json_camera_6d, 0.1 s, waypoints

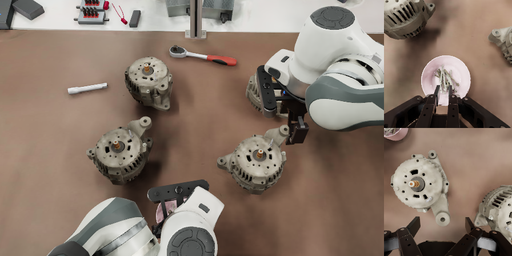R 238 -1 888, 0 53 84, -3 -84 53, 88. L -26 224 839, -7 13 99, 98 -15 9, 20. Camera 911, 0 -54 -84
{"right": {"position": [0.238, -0.001, 0.888], "rotation": [-1.000, 0.025, -0.016, -0.030, -0.845, 0.535], "gripper": 0.088}, "left": {"position": [-0.026, 0.224, 0.839], "rotation": [-0.158, -0.980, 0.121, 0.985, -0.148, 0.089], "gripper": 0.020}}

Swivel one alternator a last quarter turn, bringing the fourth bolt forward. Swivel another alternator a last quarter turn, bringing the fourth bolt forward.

{"right": {"position": [0.238, -0.001, 0.888], "rotation": [-1.000, 0.027, -0.014, -0.030, -0.845, 0.534], "gripper": 0.088}, "left": {"position": [-0.027, 0.215, 0.829], "rotation": [-0.158, -0.980, 0.122, 0.985, -0.148, 0.088], "gripper": 0.061}}
